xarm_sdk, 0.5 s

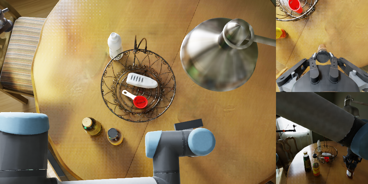R 387 -512 141, 0 0 -100, 56 -83 -1, 45. Camera 255 -371 1282, 22 9 -97, 39 -92 0
arm.set_servo_cartesian([386.8, -511.8, 141.0, -179.7, 0.0, 34.0])
arm.set_gripper_position(447)

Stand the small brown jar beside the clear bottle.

arm.set_servo_cartesian([344.1, -389.0, 139.2, -179.7, 0.0, 35.8])
arm.set_gripper_position(46)
